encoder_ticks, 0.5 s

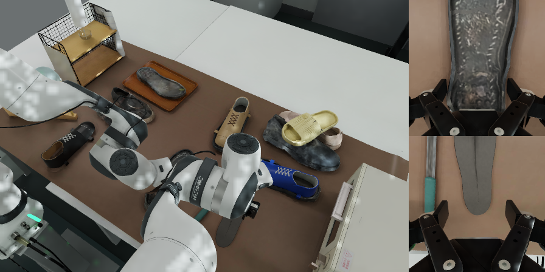R joints -14 -33 37 -154 21 123 4, 339 -268 118, -1 -1 -100, 6 -100 1, 74. L joints 6 13 -68 -137 48 142 -100, 313 -2 25, 29 2 -96, 9 -100 0, 87. Camera -6 -375 965, 51 31 -80, 52 -85 1
1887,1671,2464,301,2288,3450,2094,74,2120,2195,1276,491,2599,3658,911,87

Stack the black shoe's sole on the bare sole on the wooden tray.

1903,1645,2451,291,2293,3446,2070,74,2108,2244,1304,517,2618,3647,941,88
